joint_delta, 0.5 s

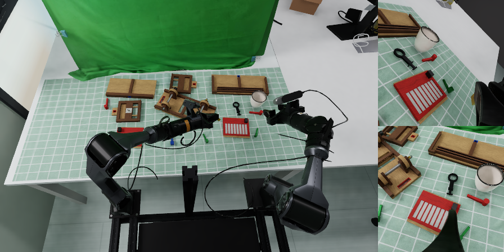R joints -29 55 -43 43 53 -66, 269 -307 248, 72 23 -65, 32 -95 2, 59. L joints -44 96 -48 37 -36 -64, 279 -86 198, 38 -89 -25, -66 -46 60, 5. Camera -170 45 951, 48 -3 -88, -5 -100 1

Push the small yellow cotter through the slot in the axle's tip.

R665617337564585329480 L502405573243373416495
